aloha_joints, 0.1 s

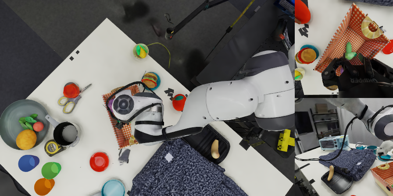R joints -23 43 -16 -93 21 136 33, 564 -416 99, 8 2 -100, 99 12 8, 57. Camera 551 -309 1215, -10 -9 -99, -67 74 0
[-0.406, 0.745, -0.283, -1.628, 0.367, 2.378, 0.582, 0.64]

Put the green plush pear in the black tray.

[-0.407, 0.765, -0.282, -1.617, 0.363, 2.384, 0.581, 0.64]
